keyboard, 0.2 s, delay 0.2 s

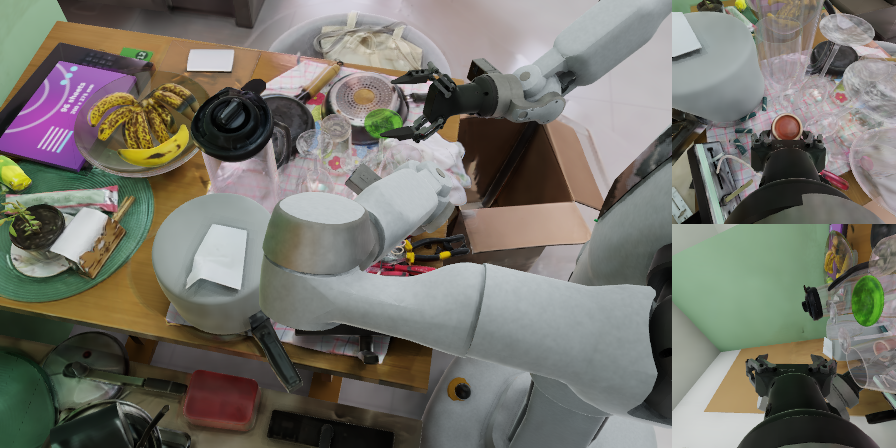R 78 704 647, -93 -19 -32, -12 97 -23, 98. L 3 989 571, -39 88 26, 54 0 84, 73. Camera 1040, 0 85 52, 100 0 0

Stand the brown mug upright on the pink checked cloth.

R> x1 L> r3 x33
